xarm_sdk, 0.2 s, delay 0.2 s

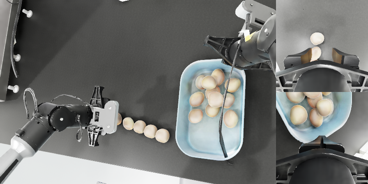R 398 -62 71, 15 60 -79, 23 75 62, 0. L 246 264 63, 16 -3 -99, 98 -7 16, 51. Camera 172 -218 693, 19 53 -83, 12 -85 -52
right.set_servo_cartesian([398.2, -61.9, 71.2, 142.0, -1.1, 164.0])
right.set_gripper_position(0)
left.set_servo_cartesian([246.4, 263.8, 63.2, 170.7, 0.9, 85.8])
left.set_gripper_position(505)

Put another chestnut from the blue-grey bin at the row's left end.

right.set_servo_cartesian([397.3, -63.3, 68.3, 142.7, -1.5, 164.2])
left.set_servo_cartesian([246.5, 200.9, 78.1, 172.4, 8.7, 106.0])
left.set_gripper_position(497)
